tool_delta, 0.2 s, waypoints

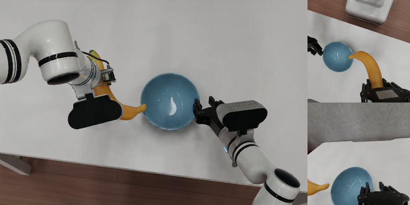R 124 988 319, -30 63 72, 96 21 21, 31. L -122 898 337, 6 97 24, -97 12 -23, 36. Camera 1091, 0 95 31, 100 0 0

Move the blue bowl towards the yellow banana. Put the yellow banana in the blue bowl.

R500500500500500500501 L501500500500500501464
